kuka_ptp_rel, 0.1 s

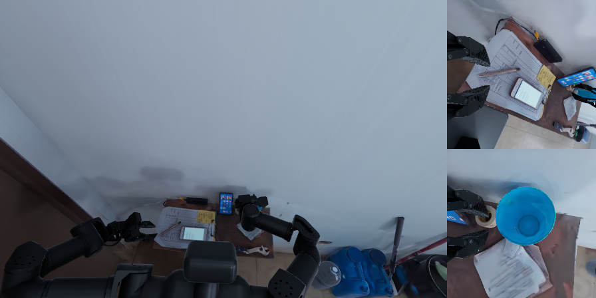R joints -64 -38 83 -108 -162 -58 -70, 475 -129 34, 17 4 -98, -96 -19 -18, 27. L joints -24 115 -64 -126 56 -4 -25, 299 324 108, 32 -56 -77, -87 -50 0, 39. Camera -52 -37 1257, 64 3 -77, 8 -100 3

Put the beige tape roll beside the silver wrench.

R: PTP_REL {A1 -0.06, A2 0.13, A3 0.29, A4 0.22, A5 0.17, A6 0.24, A7 0.00}
R: GRIP(0.0)
L: GRIP(40.4)
